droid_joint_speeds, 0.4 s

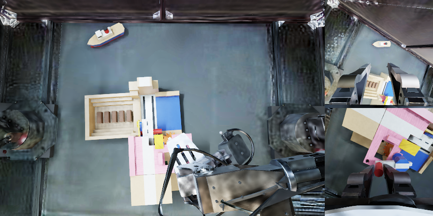R joints 10 10 -9 0 88 161, -80 -57 223, 0 0 -100, 87 50 0, 16. L joints 59 -40 10 1 90 118, 196 361 394, 44 -24 -86, 39 -81 43, 32. Camera 0 1 699, 12 0 -99, 1 -100 0

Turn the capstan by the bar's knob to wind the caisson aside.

[0.00, -0.02, 0.03, 0.00, -0.01, 0.00, 1.00, 0.00, 0.00, 0.00, 0.00, 0.00, 0.00, 0.47]
